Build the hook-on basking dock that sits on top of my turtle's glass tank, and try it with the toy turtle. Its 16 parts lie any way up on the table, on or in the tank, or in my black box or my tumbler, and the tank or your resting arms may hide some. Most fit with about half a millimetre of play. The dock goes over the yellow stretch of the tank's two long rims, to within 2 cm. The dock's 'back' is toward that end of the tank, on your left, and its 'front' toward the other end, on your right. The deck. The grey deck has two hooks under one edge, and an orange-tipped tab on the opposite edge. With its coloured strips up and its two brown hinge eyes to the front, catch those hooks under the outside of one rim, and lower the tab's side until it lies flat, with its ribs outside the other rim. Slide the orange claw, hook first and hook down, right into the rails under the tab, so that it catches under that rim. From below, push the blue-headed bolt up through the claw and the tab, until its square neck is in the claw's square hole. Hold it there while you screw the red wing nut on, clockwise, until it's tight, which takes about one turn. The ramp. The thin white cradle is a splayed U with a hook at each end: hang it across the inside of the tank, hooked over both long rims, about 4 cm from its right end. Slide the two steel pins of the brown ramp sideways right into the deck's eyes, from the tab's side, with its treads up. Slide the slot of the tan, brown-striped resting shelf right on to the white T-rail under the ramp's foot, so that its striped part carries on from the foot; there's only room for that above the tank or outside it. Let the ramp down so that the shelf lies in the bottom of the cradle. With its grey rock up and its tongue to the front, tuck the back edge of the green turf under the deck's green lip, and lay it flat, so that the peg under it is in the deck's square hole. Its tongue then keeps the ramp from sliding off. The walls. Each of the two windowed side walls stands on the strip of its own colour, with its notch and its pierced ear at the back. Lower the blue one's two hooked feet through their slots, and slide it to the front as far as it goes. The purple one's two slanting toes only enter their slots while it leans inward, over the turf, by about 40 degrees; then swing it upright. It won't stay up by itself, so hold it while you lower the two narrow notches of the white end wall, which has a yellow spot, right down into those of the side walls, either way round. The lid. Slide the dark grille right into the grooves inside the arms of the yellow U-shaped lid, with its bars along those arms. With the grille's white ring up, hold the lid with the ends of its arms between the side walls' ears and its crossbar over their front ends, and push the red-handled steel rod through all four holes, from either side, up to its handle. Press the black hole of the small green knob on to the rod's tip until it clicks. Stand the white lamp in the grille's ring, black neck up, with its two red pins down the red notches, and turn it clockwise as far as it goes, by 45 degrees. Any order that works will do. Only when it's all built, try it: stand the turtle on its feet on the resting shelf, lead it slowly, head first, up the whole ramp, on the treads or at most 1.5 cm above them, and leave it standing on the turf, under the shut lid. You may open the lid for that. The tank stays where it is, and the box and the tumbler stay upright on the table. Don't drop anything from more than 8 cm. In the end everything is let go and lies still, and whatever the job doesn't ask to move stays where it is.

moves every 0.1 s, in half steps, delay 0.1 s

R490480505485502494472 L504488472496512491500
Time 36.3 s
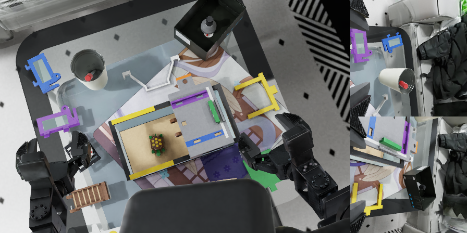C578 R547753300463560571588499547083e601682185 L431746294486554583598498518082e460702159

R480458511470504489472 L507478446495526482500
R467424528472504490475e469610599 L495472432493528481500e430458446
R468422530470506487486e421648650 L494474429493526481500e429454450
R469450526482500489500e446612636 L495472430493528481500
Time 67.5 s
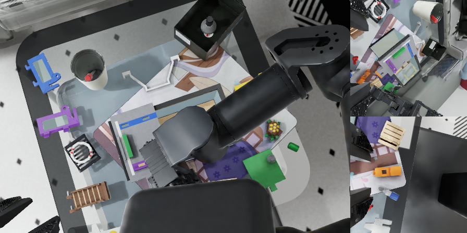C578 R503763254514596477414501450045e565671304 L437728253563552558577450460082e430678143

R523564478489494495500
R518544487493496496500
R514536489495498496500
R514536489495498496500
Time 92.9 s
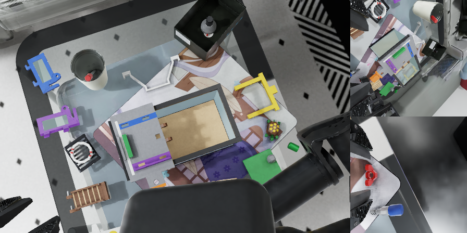C578 R512788247500600500401500514052e585700276 L437728253563552558577450460082e430678143

R498434499
R494426498
R497426497
R499426498
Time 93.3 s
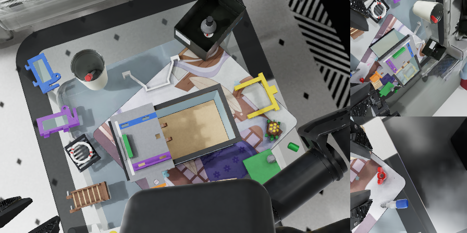C578 R512774247501600500401501514052e586698278 L437728253563552558577450460082e430678143

R497426497
R496462499499482504487
R496498499499466504487
R503512503502462501490
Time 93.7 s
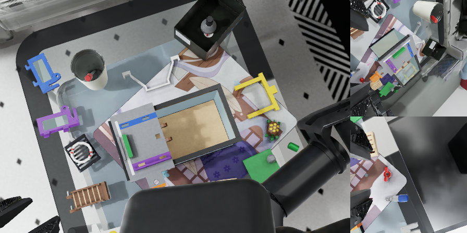C578 R512767246499600499400499501044e586695283 L437728253563552558577450460082e430678143

R499514502502462501500
R501516504501462498500e483472537
R503516505502462499500e481472536
R500514506504462501500
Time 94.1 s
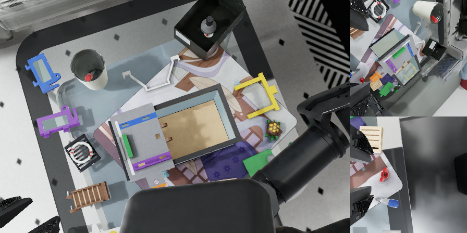C578 R512769246499600500404499473040e584690289 L437728253563552558577450460082e430678143

R502516501500460500500
R501514504500460500500
R500514506502462501500
R501516504502462499500
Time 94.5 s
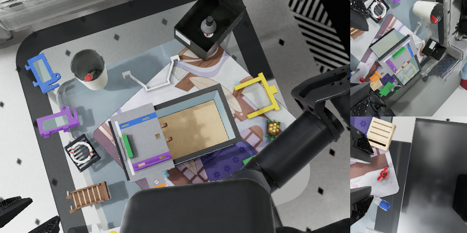C578 R512772246499600499415498447040e580685294 L437728253563552558577450460082e430678143

R501516502502462499500
R501516504502462501500
R501516502500462500500
R501516504502462499500
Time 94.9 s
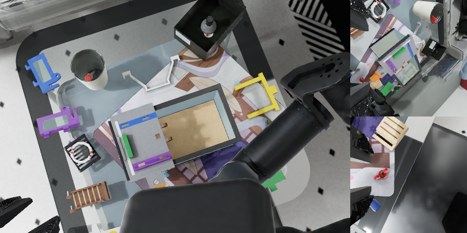C578 R512776246499600499434498425040e574681298 L437728253563552558577450460082e430678143

R501516504502462499500
R501516504502462501500e472490509
R500516506502462501500e474492505
R501516502500462500500
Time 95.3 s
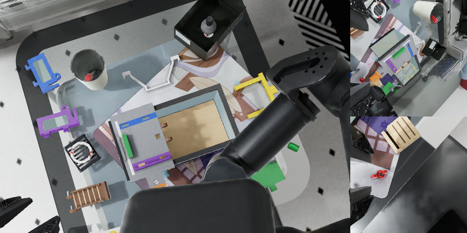C578 R512779246499600499457499410040e567679300 L437728253563552558577450460082e430678143

R499516504502462501500
R500510506502478499500
R501510502502478499500
R502514501500468500500e480502498
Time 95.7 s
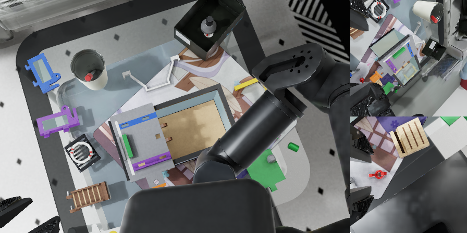C578 R512781246500600500477500403040e562677301 L437728253563552558577450460082e430678143

R501510502500478500500e493506496
hold
hold
hold
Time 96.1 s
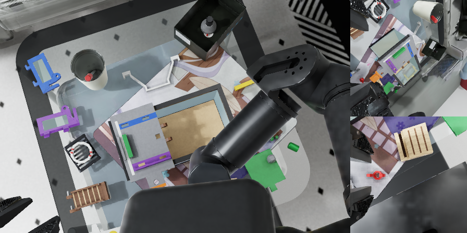C578 R512782247500600500486500401040e560678300 L437728253563552558577450460082e430678143

hold
R499522498
R499542498
R503540497
R502530499e509524484
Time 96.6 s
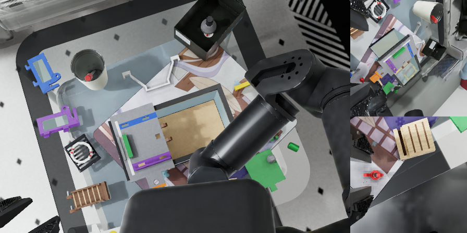C578 R512788247499600500486500401040e559680299 L437728253563552558577450460082e430678143

R501524498e511524484
R501522496
R499512498
R500504500
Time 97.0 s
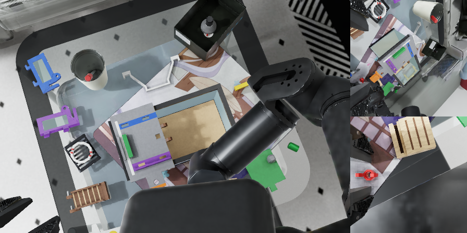C578 R512792247500600500486500401040e560683296 L437728253563552558577450460082e430678143

R501502498500500500460
R501502498500500500460
R501500498500500500470
R500500500500500500482
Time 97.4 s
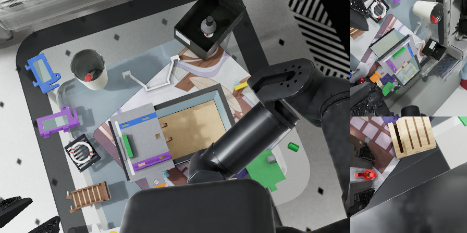C578 R512792247500600500486500401019e560683297 L437728253563552558577450460082e430678143

R500500500500500500482
R501500498500500500482
R500482500
R500464500
R496456499
R496456499e519496506
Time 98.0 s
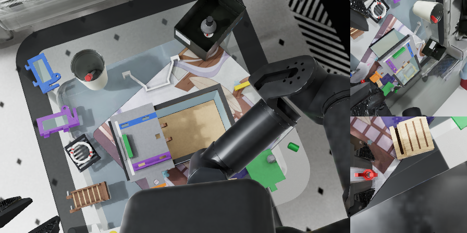C578 R512787247500600500486500401019e561682297 L437728253563552558577450460082e430678143

R499472498e516502501
R498490493
R500496494
R499498496
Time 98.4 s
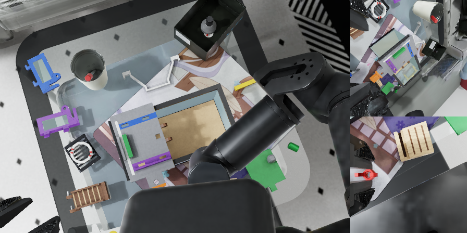C578 R512784247500600500486500401019e564682298 L437728253563552558577450460082e430678143

R501498496
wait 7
R503492505498516506490
R507484510497532510490
R511480514495536509490
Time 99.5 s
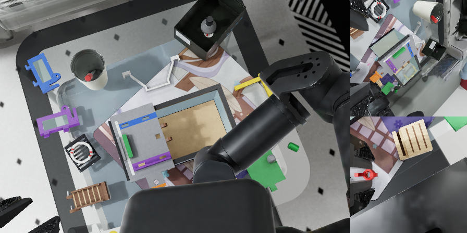C578 R513782248496600499475499403019e570682298 L437728253563552558577450460082e430678143

R505478510495536511490
R504478514497538512490
R507478510497538512490
R507478510495536511490
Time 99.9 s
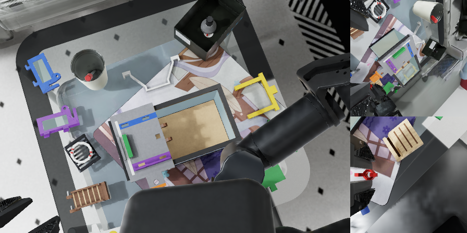C578 R514778251489599499449493414019e585681296 L437728253563552558577450460082e430678143

R508478509495536511490
R505478512494538513490
R505478510492538512490
R507478512493536510490
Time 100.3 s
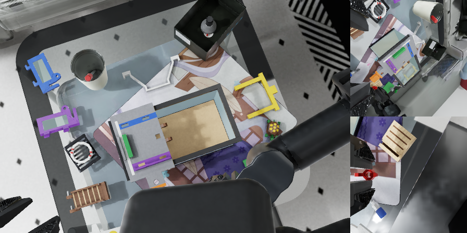C578 R517774254481598499429485432019e599679291 L437728253563552558577450460082e430678143

R507478510493536510490
R507478512490538512490e559492463
R507478512490536512490e555490462
R506478514490536512490
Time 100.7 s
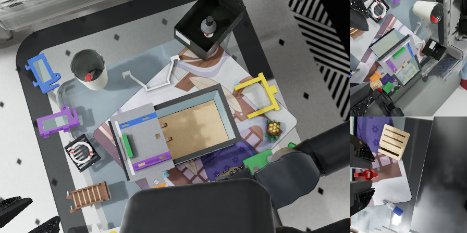C578 R519769257473596499414476454019e610676285 L437728253563552558577450460082e430678143

R505478512488536511490
R509480511488536511490
R507480512488536511490
R509480511486536511490
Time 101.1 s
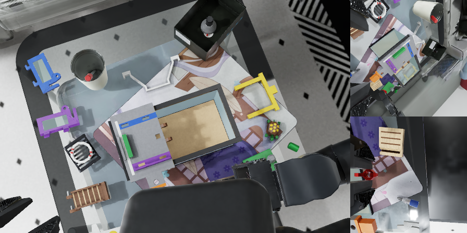C578 R520765260465594500408466481019e619672280 L437728253563552558577450460082e430678143

R506478514486536511490
R508478515486534511490
R506478514486534511490
R508478515485534510490
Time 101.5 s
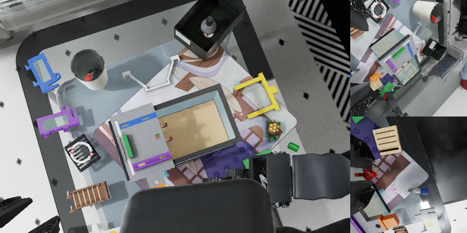C578 R522761263458591500410458509019e625667275 L437728253563552558577450460082e430678143

R508478515484534512490
R510478517485534510490
R508478515485532510490
R506478516484532512490
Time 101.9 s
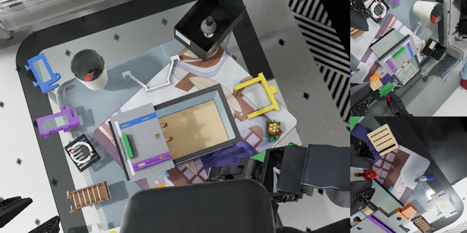C578 R524757265451587500419454536019e630661272 L437728253563552558577450460082e430678143

R508478517482532511490
R509478519483532510490
R506478521483532510490
R507478519482532511490
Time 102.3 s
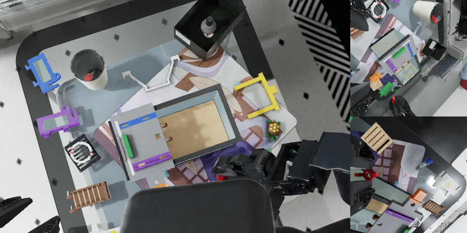C578 R526753268445583500434457561019e634654269 L437728253563552558577450460082e430678143

R508478521482530511490
R509478519480528511490
R508476523480530511490
R509480526480530511490
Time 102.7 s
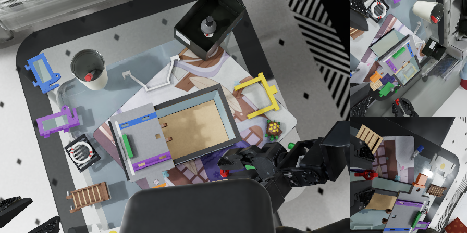C578 R528748270438579500454464581019e636647267 L437728253563552558577450460082e430678143

R509480526480528511490
R511482526481528509490
R511480526480528511490
R510480524478528510490
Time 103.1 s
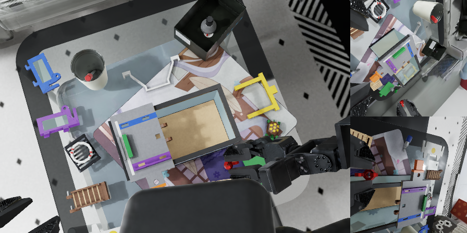C578 R529744273432573500475477594019e638641264 L437728253563552558577450460082e430678143

R514482525476528510490
R512482524476526510490
R514484525476526510490
R512482522476526510490
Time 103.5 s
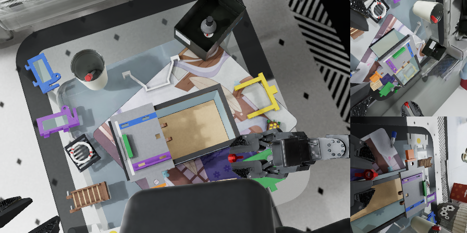C578 R531739277426568501496495600019e639636262 L437728253563552558577450460082e430678143

R513482520474526509490e500478500
R511482520474524511490e498480501
R513484518472522509490
R515486519472522509490
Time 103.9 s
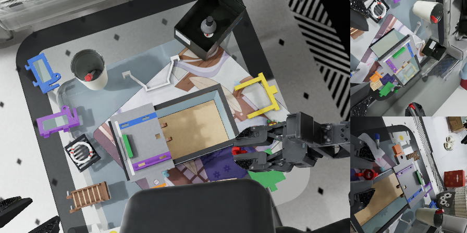C578 R533735280422562501514516598019e639633260 L437728253563552558577450460082e430678143

R513482520474522511490
R515484519472524511490
R515484519472524509490
R513484518472522509490
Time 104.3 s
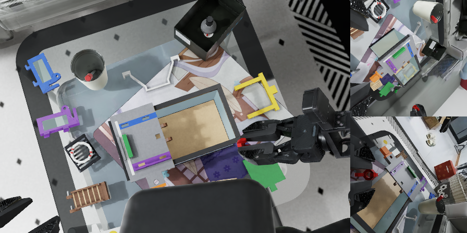C578 R535731283417556502528538588019e639630259 L437728253563552558577450460082e430678143

R511482518472522511490
R509490513486512506490
R504500507
R501502504
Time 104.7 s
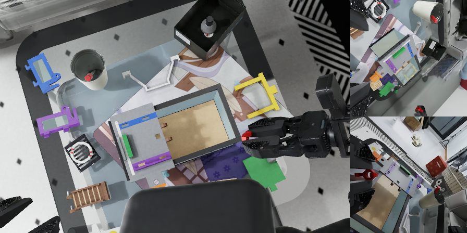C578 R537728285415552503533550580019e639629258 L437728253563552558577450460082e430678143

R501502504
R501500504
R501500504
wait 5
L524518497487500509460
L550534492472500517460
L545520495481504509460
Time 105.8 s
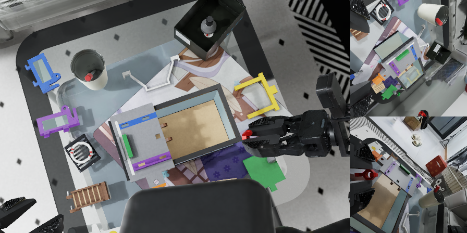C578 R537728286415552503533550580019e639629258 L441732252559562552581452467063e429679144

L545518496483504510475
L550536492472500517491
L547518497483502510500
L544516500483502510500
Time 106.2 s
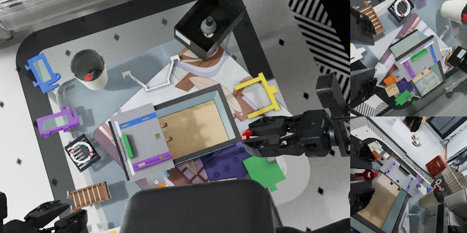C578 R537729286415552503533550580019e639629258 L450737250554573542584454473039e426683151

L552532492473500515500e468544574
L547514503485504508500e454512551
L544522492478502512500e442506564
L556534487470500516500
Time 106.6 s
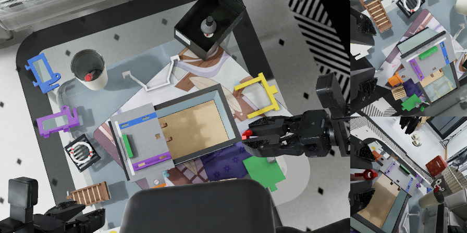C578 R537729286415552503533550580019e639629258 L457743250546583532589458480039e420688161

L549526489476502512500e417470561
L556532485468500516500e397452582
L562544474461500520500e420474602
L547534474471502512500e462498574
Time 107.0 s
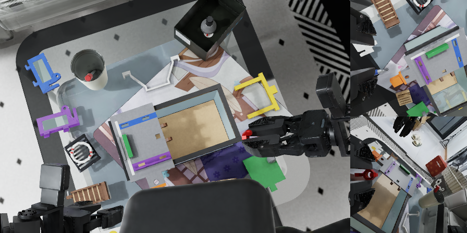C578 R537729286415552503533550580019e639629258 L466749249536592517593466489039e409686174

L549530481476502512500
L551536488474498519500
L550522492483502510500
L550522494482502511500e514526565
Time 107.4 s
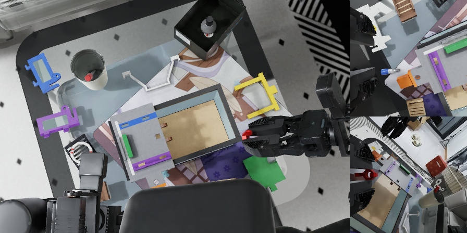C578 R537729286415552503533550580019e639629258 L476755246527596502596473493039e408691189

L550534492475496520500e518528587
L545524490482500511500
L538522492484502512500
L537526494481498515500
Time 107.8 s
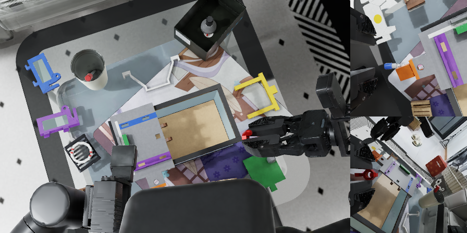C578 R537729286415552503533550580019e639629258 L484760244516598488599484500039e411694203

L538524492481502515500e498480612
L518514497489502509500e497480574
L513512500493502508500
L516514496491500510500
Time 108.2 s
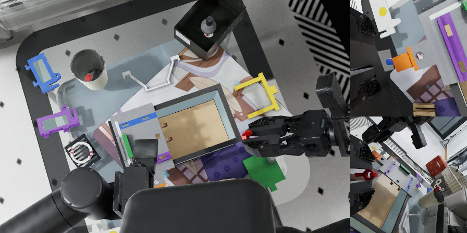C578 R537729286415552503533550580019e639629258 L489764244508597479600492501039e412692219

L523514494490500507500e515494550
L513512498494500507500
L509510498494500507500
L512508495494500505500e510490536
